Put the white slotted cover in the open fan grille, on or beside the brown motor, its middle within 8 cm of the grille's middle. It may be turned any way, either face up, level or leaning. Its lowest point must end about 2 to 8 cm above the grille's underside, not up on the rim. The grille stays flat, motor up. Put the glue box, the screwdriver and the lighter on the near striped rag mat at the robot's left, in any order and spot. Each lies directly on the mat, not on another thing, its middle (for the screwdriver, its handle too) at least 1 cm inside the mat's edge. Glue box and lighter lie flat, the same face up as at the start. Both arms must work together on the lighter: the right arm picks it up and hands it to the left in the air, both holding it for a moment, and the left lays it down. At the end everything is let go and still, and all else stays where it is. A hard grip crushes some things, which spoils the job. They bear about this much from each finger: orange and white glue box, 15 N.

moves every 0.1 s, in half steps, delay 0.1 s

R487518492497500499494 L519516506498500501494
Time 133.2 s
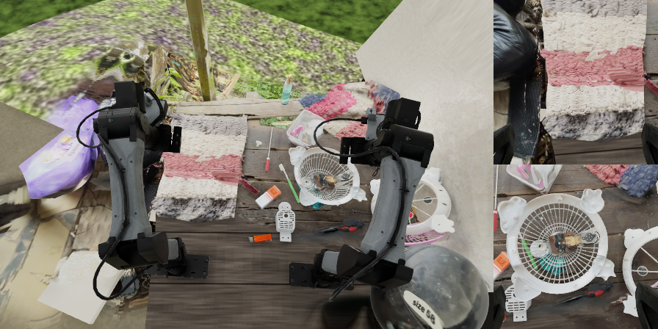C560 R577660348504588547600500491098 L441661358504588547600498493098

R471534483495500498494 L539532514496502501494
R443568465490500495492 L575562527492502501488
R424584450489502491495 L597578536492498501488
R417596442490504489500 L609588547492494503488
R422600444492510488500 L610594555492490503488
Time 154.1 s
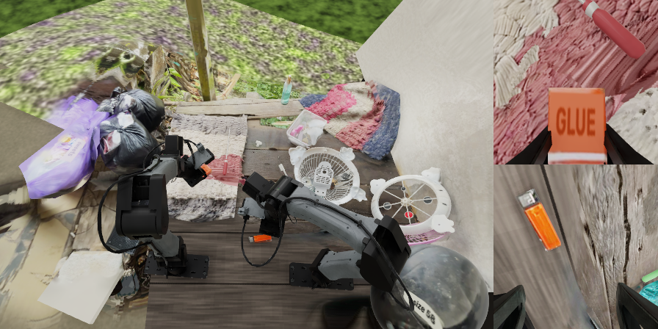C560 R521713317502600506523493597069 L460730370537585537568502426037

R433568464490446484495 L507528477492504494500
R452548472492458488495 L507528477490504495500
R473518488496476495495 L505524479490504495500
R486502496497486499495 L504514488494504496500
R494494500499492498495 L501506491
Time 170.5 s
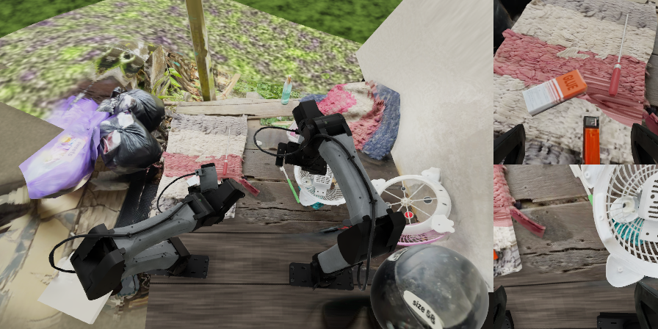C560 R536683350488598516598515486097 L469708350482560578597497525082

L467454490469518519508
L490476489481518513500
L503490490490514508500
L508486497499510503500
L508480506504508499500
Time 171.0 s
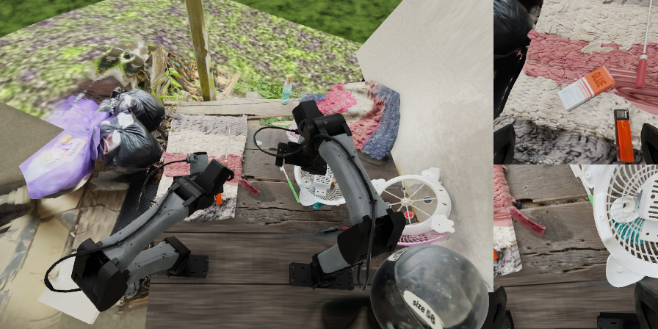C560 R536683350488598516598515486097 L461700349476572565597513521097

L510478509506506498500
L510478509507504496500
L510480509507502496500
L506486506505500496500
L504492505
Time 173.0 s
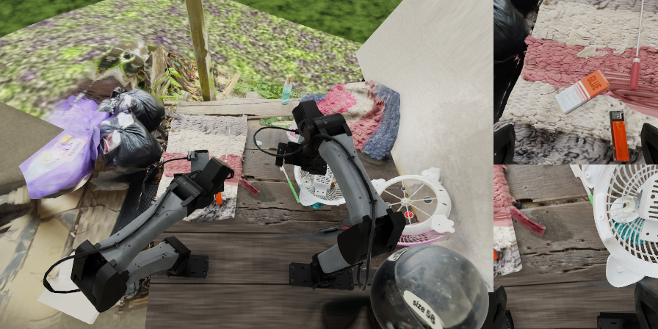C560 R536683350488598516598515486097 L462698350479571567598512518097

hold
hold
hold
hold
hold
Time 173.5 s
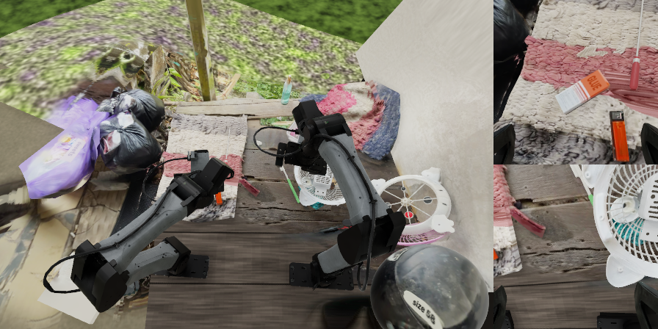C560 R536683350488598516598515486097 L462698350479571567598512518097

done
